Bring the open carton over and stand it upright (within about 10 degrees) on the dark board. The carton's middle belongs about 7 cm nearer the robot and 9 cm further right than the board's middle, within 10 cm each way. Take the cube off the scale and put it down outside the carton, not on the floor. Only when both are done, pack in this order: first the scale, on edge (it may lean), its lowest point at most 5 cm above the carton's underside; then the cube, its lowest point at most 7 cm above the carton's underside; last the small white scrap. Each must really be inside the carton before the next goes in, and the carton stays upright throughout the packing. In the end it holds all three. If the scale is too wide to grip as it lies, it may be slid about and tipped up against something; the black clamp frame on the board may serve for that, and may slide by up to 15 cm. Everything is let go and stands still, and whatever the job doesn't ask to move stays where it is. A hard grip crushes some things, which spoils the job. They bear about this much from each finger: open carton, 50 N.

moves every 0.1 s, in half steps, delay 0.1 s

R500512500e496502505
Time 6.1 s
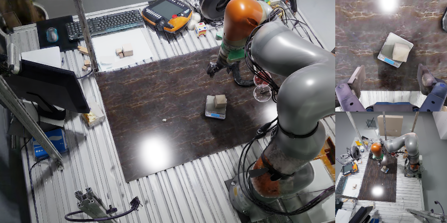C564 R584780433499600500405500468079e616658344

R501546498497506503500e485508515
R504588495494512504500e468514530
R516622492493516501500e451522540
R529636488494518500500e439528542
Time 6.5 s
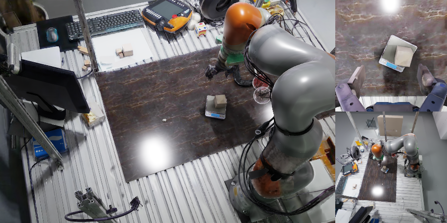C564 R584791434496600500403496474079e612659347

R544632488497520497500e432530539
R554614490500520494500e433530531
R553586492502518490500e443526522
R537554494501512492500e462518514
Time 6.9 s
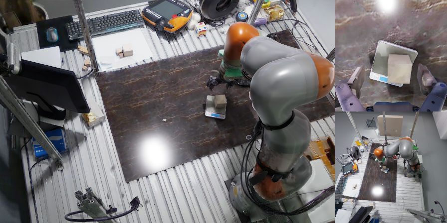C564 R592814433498600500401498488079e601664353

R515524495e482510508
R505506498
hold
hold
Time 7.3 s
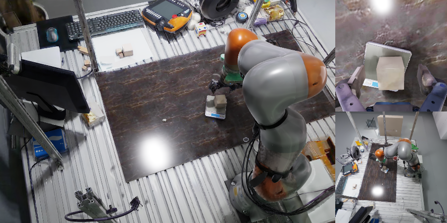C564 R596819433500600500400500492079e597666355

hold
R499508491
R501516481
R502520475
R500514480
R498514484
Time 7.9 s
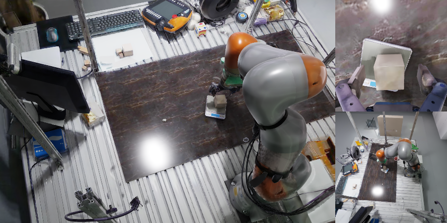C564 R596822430500600500400500492079e597666354

R498514484
R499514482
R498514484
R496508490
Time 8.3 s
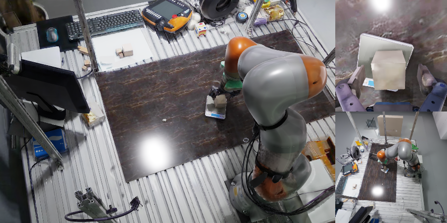C564 R597825427500600500400500492079e597666354

R497506492
R498508495
R497506497500498500460
R497502497500498500460
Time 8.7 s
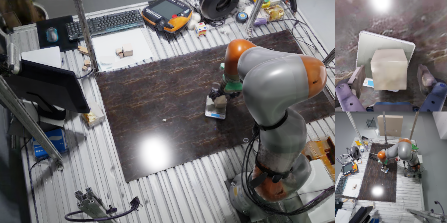C564 R597826426500600501400500492078e597666354

R498500499500500500460
R498500499500500500460
R498500499500500500460
R498500499500500500460
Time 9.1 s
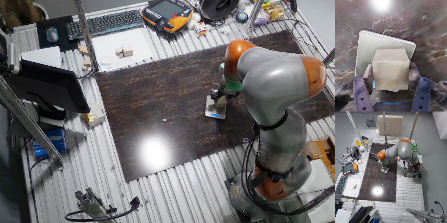C564 R597826425500600501400500491051e597666354

R498500499500500500460
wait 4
R498488499
R498476499
R499472502
